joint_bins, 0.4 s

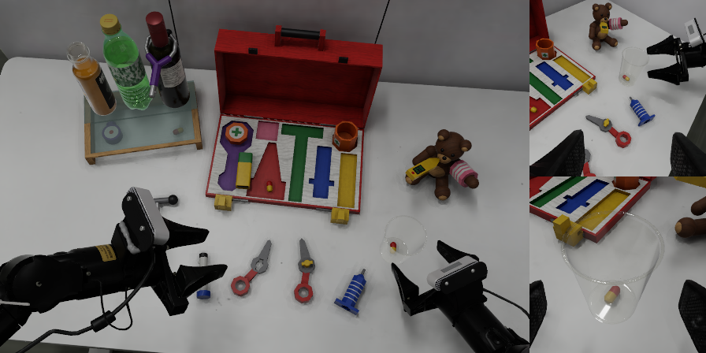R joints -26 95 -8 -58 -58 4, 281 -256 88, 77 47 -43, 52 -86 0, 86. L joints -34 55 -42 -50 35 49, 197 72 288, 37 -77 -52, -81 -54 22, 54. Camera 4 -22 954, 42 4 -91, 10 -99 0

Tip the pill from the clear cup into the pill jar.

147 142 122 151 125 119 222 128 128 128 128 128 128 139
